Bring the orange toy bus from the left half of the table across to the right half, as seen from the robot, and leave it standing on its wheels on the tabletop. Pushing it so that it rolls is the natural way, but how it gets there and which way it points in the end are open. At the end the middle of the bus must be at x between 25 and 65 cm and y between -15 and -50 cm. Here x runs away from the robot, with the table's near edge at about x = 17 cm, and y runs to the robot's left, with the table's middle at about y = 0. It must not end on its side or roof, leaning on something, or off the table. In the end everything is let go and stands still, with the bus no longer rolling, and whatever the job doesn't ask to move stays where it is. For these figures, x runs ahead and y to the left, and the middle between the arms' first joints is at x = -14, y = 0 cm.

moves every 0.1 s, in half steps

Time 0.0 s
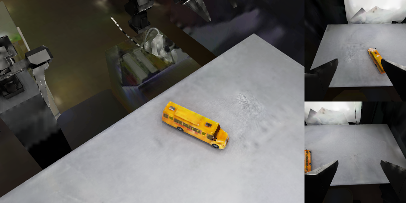C554 R447606314546564438420499440086 L547607389547565440420501439086

L500504494500498502500
L499520478501496508500
L495538454503492516500
L488558433503486522500
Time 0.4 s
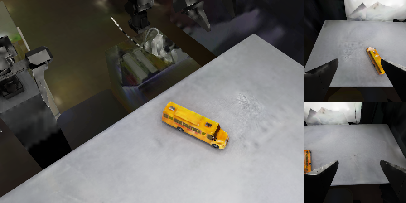C554 R447606314546564439420499440086 L546613383544569443423497436086

L481576419504482524500
L474590412506478524500
L460598409508478525500
L449602415509476521500
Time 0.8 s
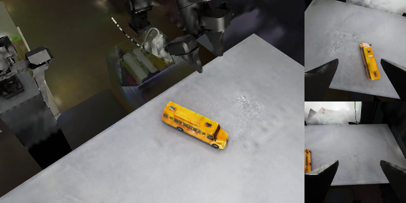C554 R447606314546564439420499440086 L539631366540579454435489425086

L445604422507476516500
L442596434505478510500
L445584448506482506500
L456564463504486504500
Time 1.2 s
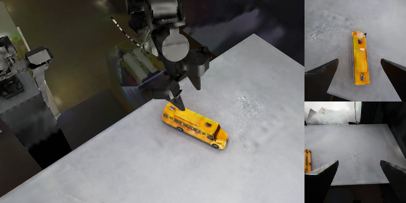C554 R447606314546564439420499440086 L528650354541584464447489416086

L473540478502492504500
L491514491
hold
hold
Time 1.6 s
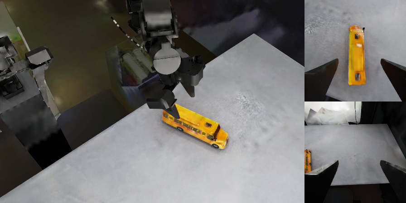C554 R447606314546564439420499440086 L526654353541584465449489415086

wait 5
L502510498
L508522499
L510530499
L510528497502498500500
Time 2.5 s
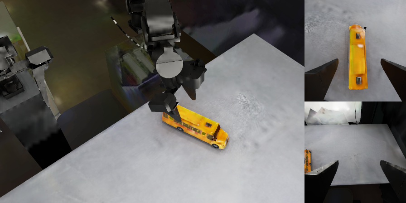C554 R447606314546564439420499440086 L527657352541584465449489415086

L508526497
L508526497
L510526495
L510526495
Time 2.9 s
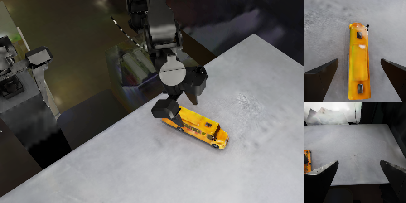C554 R447606314546564439420499440086 L529662351541584465450489414086

L508526495500500500490
L510528495500500500490
L509528493
L508524495
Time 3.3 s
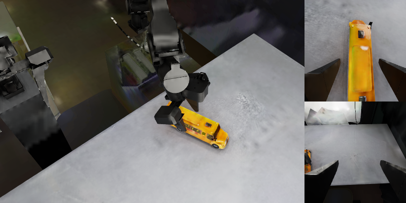C554 R447606314546564439420499440086 L531667350541584465450489414077

L506516496
L504512498
L504512496
L502508498500500500460
